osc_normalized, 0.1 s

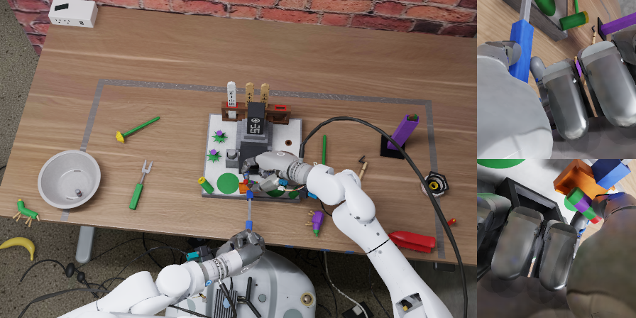R 451 10 87, -32 55 -77, -94 -27 20, 11, tips -20 -153 235, -18 -171 236, -2 -142 143, 18 -144 136, 36 -150 126. L 311 -5 73, 89 -2 -45, 0 -100 5, 13, tips -41 152 228, -42 173 229, -14 143 136, 7 145 130, 26 152 122. Camera -9 -10 1352, 38 4 -92, 10 -100 0

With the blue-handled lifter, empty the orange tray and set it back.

[-0.003, -0.002, -0.004, 0.000, 0.000, 0.000, 0.51, -0.010, 0.020, 0.010, -0.006, -0.019, 0.009, 0.000, 0.000, 0.000, 0.000, 0.000, 0.000, 0.000, 0.000, 0.000, 0.000, 0.000, 0.000, 0.000, 0.000, 0.000, 1.00, 0.000, 0.000, 0.000, 0.000, 0.000, 0.000, 0.000, 0.000, 0.000, 0.000, 0.000, 0.000, 0.000, 0.000, 0.000]
